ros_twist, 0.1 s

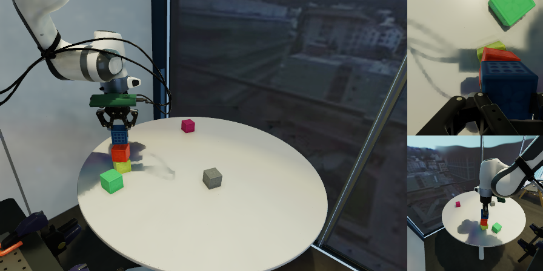R 529 232 159, 0 0 -100, -78 63 0, 44. Camera 123 -460 578, 70 54 -47, 64 -77 8

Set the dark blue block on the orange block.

twist: {linear: {x: 0.000, y: 0.000, z: 0.000}, angular: {x: 0.00, y: 0.00, z: 0.00}}
gripper: {position: 0.004}
